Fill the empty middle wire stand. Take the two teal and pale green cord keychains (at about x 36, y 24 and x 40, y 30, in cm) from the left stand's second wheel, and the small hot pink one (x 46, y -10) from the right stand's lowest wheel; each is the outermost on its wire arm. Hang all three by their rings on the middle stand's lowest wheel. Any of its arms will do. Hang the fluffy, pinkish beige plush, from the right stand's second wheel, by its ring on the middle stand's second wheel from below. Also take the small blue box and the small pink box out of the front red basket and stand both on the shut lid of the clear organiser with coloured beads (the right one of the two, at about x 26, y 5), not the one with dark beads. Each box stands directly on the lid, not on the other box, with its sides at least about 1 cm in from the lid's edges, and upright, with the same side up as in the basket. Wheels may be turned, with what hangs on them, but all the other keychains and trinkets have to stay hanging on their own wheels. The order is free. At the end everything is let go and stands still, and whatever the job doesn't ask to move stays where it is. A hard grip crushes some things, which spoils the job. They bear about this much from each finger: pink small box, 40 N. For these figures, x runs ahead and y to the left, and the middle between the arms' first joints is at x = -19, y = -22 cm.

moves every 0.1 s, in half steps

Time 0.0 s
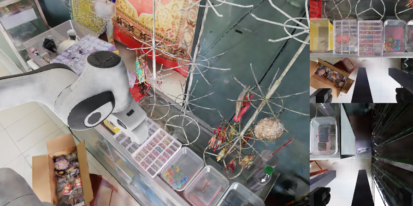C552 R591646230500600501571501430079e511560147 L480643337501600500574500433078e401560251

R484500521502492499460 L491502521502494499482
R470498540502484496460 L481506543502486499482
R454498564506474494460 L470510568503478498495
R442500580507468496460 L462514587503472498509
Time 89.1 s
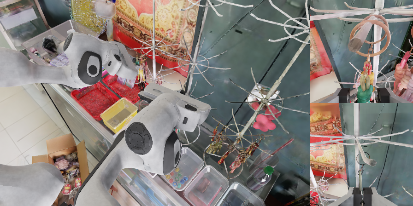C552 R530626362546539580587500450002e478597217 L488647420575559530537500407033e379586325

hold
hold
hold
hold
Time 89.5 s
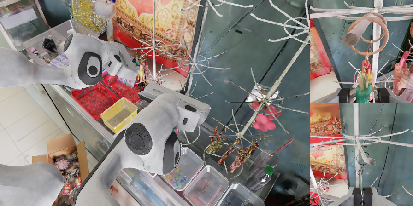C552 R530626362546539580587501450002e477598217 L489647420575559530537500407033e379586325

hold
hold
R500498500497500499532 L498498501502502499495
R500498500497500499532 L498498501502502499495
R500498500497500499523 L498498501502502499494
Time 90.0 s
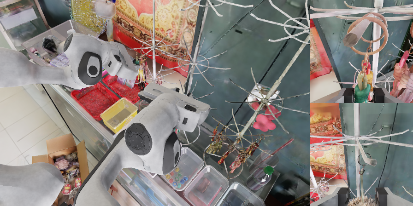C552 R530626362546539580587500450033e477598217 L488647420575559530537500407025e379586325

L500498500502502499494
L500498500499502498494
L502498499499500498494
L502498499499500498495
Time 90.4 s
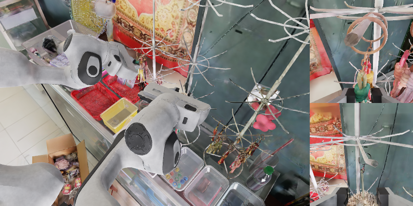C552 R530626362546539580587500450034e477598217 L488647420575559530537501407017e379586325

L502498499499500498495
L502498499499500498507
R491498484 L497492499
R482498469 L494484501
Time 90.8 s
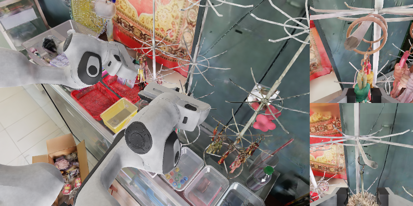C552 R529626362546539580587500450034e477597217 L488647420575559530537501407017e378586325

R472500452 L484484500
R468502437 L476488498
R483500415497500502500 L472494495
R501496398493502504500 L472498491
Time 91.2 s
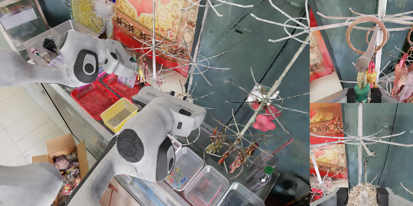C552 R525624356546539580587499451034e474596211 L485644421575559531538501408017e377586323

R512496405493502504500 L479502491
R525494400491500508500 L482500489
R533496398487498510500 L485498490
R539494392486498512500 L483496491
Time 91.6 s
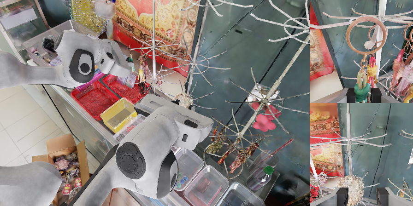C552 R529621344548541578586498449034e472591202 L482644420575558531538501408017e374586321

R529500411488496511500 L487498494
R526504409486496512500 L484498493
R526508406486494512500 L483496491
R529506402485494513500 L481494490
